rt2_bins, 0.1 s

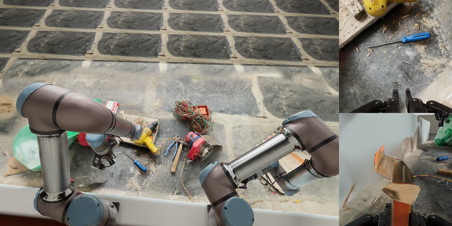R 231 -407 78, -31 85 -41, 94 34 0, 27. L 311 320 222, 0 0 -100, -77 -64 0, 14. Camera -93 -15 1308, 57 -1 -82, 1 -100 2

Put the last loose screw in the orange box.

0 128 128 128 128 128 128 255 128 128 128 128 128 128 213
